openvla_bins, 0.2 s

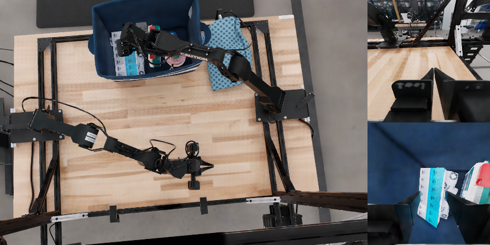R -195 -298 1380, -52 -22 82, 85 -23 47, 52. L 104 170 1408, 93 3 35, 3 99 -17, 0. Camera 1479, 0 -18 -98

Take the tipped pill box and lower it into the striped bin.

130 128 127 128 128 128 165 128 128 128 128 128 128 0
